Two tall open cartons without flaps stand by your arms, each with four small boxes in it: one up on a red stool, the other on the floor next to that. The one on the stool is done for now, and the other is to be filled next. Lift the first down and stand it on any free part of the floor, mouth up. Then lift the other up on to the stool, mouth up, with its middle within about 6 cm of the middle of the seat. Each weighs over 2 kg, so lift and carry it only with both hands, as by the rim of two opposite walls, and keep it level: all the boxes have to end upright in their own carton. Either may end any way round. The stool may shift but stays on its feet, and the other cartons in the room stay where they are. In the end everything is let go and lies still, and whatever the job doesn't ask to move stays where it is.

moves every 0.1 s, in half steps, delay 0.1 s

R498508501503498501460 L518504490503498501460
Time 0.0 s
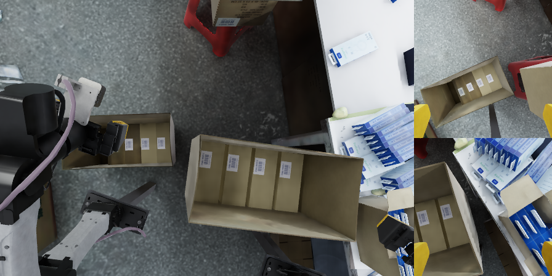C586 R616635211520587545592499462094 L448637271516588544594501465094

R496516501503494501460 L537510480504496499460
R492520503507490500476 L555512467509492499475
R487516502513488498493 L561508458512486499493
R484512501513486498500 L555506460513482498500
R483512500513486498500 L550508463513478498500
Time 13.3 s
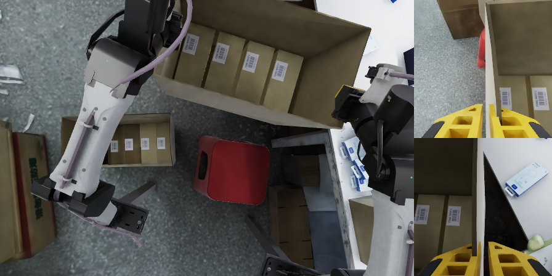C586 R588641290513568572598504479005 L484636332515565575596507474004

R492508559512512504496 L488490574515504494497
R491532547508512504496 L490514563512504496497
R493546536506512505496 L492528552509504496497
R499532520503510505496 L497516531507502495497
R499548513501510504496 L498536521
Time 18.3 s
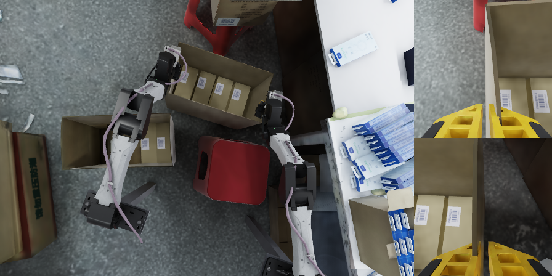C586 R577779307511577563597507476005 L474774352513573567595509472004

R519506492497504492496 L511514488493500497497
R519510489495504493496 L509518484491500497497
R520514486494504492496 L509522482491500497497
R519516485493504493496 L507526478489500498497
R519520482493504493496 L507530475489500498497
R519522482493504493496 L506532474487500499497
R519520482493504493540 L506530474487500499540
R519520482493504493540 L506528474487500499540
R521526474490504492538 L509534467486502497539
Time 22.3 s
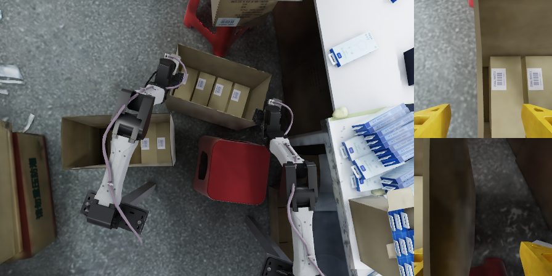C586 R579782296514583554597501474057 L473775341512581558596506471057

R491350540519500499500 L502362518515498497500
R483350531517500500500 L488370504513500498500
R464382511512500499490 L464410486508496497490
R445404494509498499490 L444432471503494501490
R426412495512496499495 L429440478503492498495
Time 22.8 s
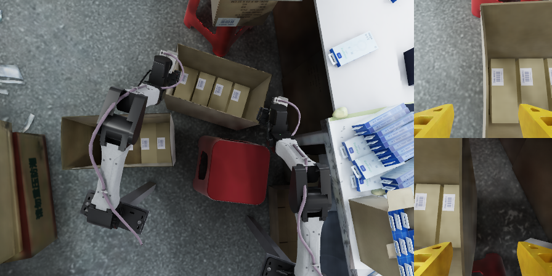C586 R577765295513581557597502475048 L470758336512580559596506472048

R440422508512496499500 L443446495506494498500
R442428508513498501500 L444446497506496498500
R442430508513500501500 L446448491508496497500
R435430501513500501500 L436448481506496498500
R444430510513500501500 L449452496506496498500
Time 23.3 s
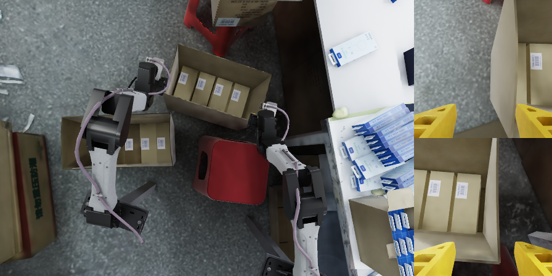C586 R565764288510582556598501480048 L457756327509583555597506476048

R439430510513500501500 L448454495506496498500
R438430509514502503500 L444454490506496498500
R431430502514500503500 L432454479504496499500
R441432509514500503500 L448456495506496498500
R440432508514500503500 L448456495509496499500
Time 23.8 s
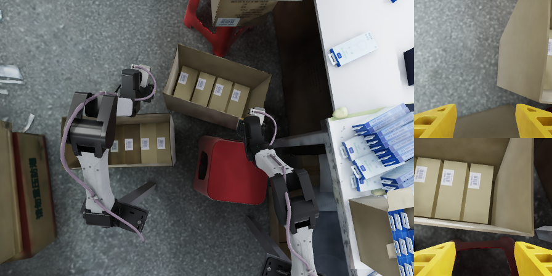C586 R553763283508583555599502484048 L444755319506585552598505480048

R436432505514502503500 L444456490506498498500
R427432499513502501500 L432458479504496499500
R438432509514502503500 L445458494507496500500
R439434506514500503500 L447460490507498500500
R438436501513502501500 L444462485504498499500
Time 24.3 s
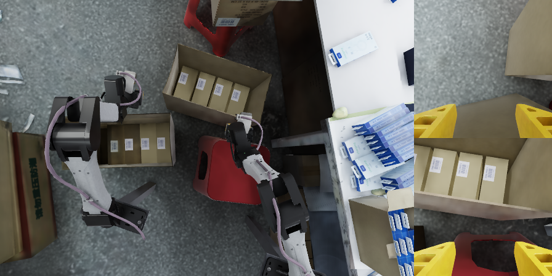C586 R542763278506583556599502488048 L434754312504587549599504484048

R432436496513502501500 L429460478504496499500
R439436503512500504500 L446462491506498501500
R437436500512500504500 L448464487506498501500
R436438498511502502500 L443466481503500501500
R428438494509502503500 L428468469501496502500
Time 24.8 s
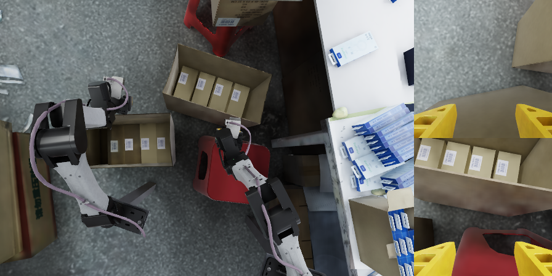C586 R532762273505583556600501490048 L423753305503589546599504487048

R436436503512502504500 L443468484
R431434506513500505500 L447468486504500502500
R430432507513502505500 L445470480503500501500
R421432501513500505500 L428470469503498501500
R429428513515502507500 L441470482
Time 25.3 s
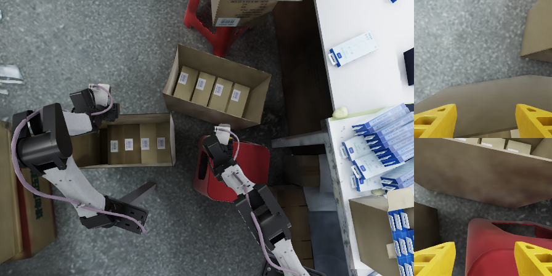C586 R522764265504584554600499494048 L410752296500590543600503492048

R423426514517500508500 L444470482504500502500
R418426515516502509500 L442470479502500503500
R411428508516502509500 L428470469501498502500
R423430514516502509500 L441470482
R424436509515500507500 L443470484505500504500
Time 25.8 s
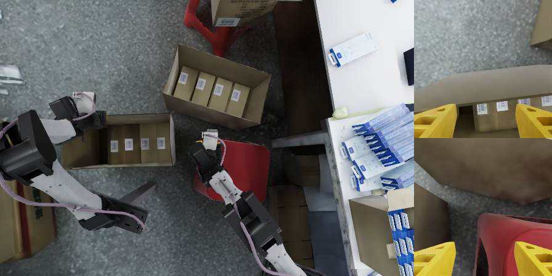C586 R509762261501584555600501498048 L397751288499592538600503496048

R423442504513502505500 L440470480505500504500
R415444500512500506500 L425470472502498503500
R428450501513500508500 L440470483503500505500
R431462494512500506500 L437470490506500505500
R433472490508502504500 L427470492507500507500
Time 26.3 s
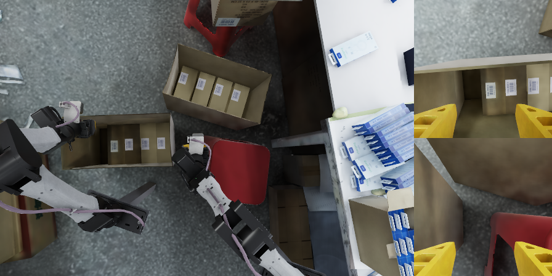C586 R497758257497583556600503501048 L389752279499594533600501498048

R424474489508502504500 L412470485506498508500
R438482487507502503500 L423470497508500509500
R447490486506502501500 L435476501508502509500
R456494489506502501500 L442480501507502507500
R457492493507502503500 L443484498505500507500
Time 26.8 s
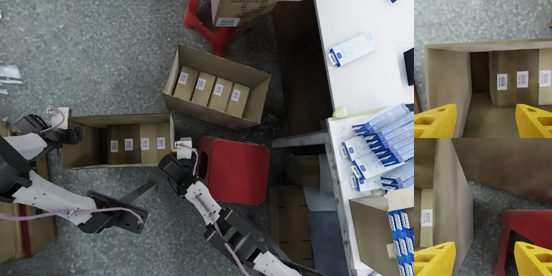C586 R486758254495583556600504503048 L378751273497595532600502501048

R459490494507502503500 L447488497503500505500
R462488494507502500500 L456492499503500505500
R469486497507502500500 L463496499
R473486499508504502500 L469500497
R474486501507504503500 L472502495
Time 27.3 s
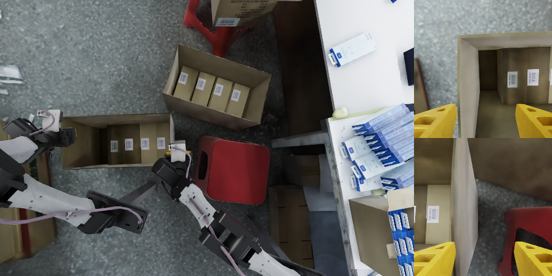C586 R481759251494583556600504505048 L371750271495595532600505502048

R476488500506504501500 L473504496503500501500
R474488498506502501500 L473502499
R474486498506502501500 L474502501503498501500
R478484500506502501500 L479498505
R482482502507502500500 L482498505
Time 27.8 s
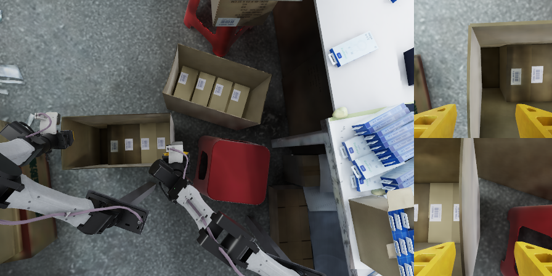C586 R479760250494583556600504505048 L369751269495595531600504503048

R485482506508502502500 L486498507
R486484505507502500500 L485498506
R486484505506502501500 L485496506
R486484505506502501500 L486496507
R488484504506502501500 L489496505
R492490503 L495500503
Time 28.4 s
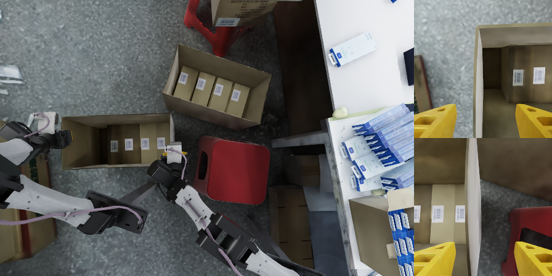C586 R477759250494582557600504505048 L367751270494595532600505503048

R497494502
R499494503
hold
hold
hold
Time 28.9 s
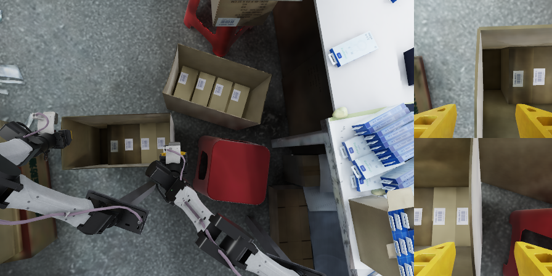C586 R477758251494581558600504504048 L367751270495594532600504503048

R496518505 L496518505
R491536508 L494534509
R495536506 L496534508
R501544502 L497532507
R499540503 L494526512
R495534506 L493526515
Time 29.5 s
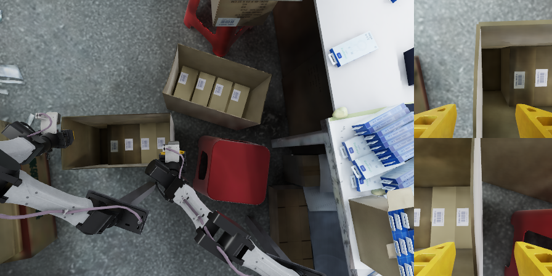C586 R475764252494581558600504504048 L366758271495595532600504503048

R499530506 L498524511
R501526504 L500520510
R501520504 L500512510
R501520504 L500512510
R501520504 L500514510
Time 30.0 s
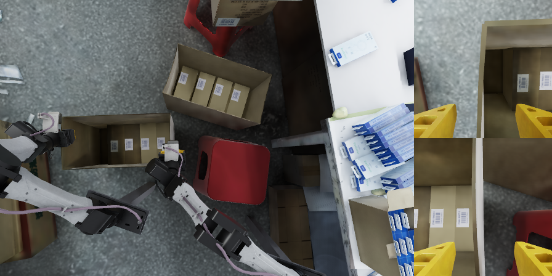C586 R474768253494581559600504504048 L365762271495595532600504503048

R501524504 L501516512
R502522503 L503514508
R504516502 L503508508
R506510501 L503502508
R504506502 L501500509
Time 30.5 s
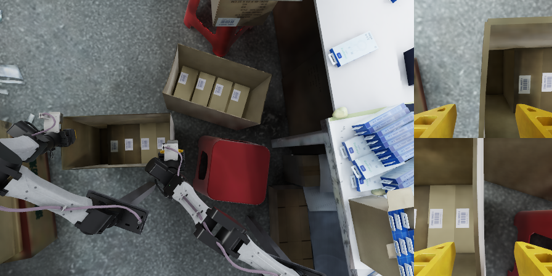C586 R474771253494581558600504504048 L365764272495595532600504503048

R504506502 L501500509
R504504502 L502500506
R503506501 L504502502
R502504499 L504502502
R500504500 L506502501
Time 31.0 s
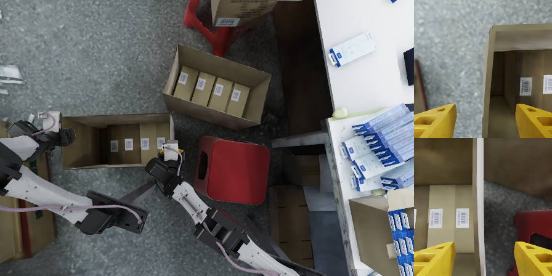C586 R474771253494581558600504504048 L364764273495594533600505504048

hold
hold
hold
hold
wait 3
R500500500500500500460 L501500497498502501460
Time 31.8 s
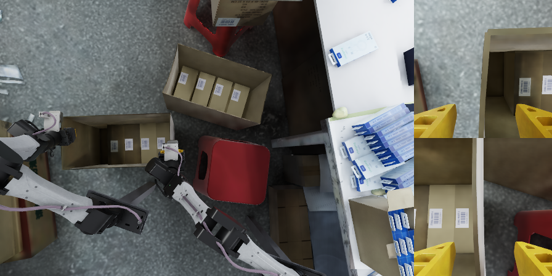C586 R474771253494581558600504504048 L365764273495594533600504503048

R500500500500500500460 L501500497498502501460
R502502499500500500474 L501500497498502501474
R497500499499500503492 L501500497498500501493
hold
hold
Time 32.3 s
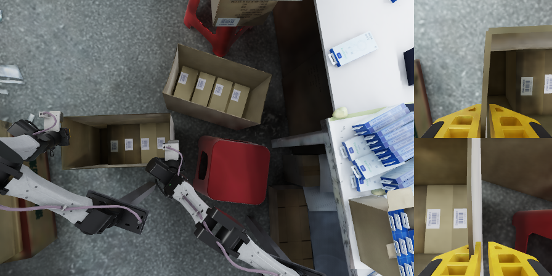C586 R475771253495581558600503504004 L364764273494594532600506502004

hold
R486474512505500507496 L496490505503500501497
R475448524511502509496 L490478514507500503497
R470440528512502511496 L487474516507500503497
R463414538517504515496 L483462524511500505497
R456386549522506519496 L477450530512500506497
R453372554525506519496 L475442534515500507497
R453374554525506519496 L475444534515500507497
R453374554525506519496 L475444534515500507497
R454374553525506519496 L475444534515500507497
R454374553525506519496 L475444534515500507497
R454376553525506519496 L475444534515500507497
R454376553525506519496 L477444533515500507497
R454376553525506519496 L475446531515500507497
R454376553525506519496 L475448531515500507497
R447332563532508522496 L471430539517502508497
R457334561530510516496 L481446535515502504497
R465344555528510512497 L486464529514500503497
R470358552527510511497 L490484521513500501497
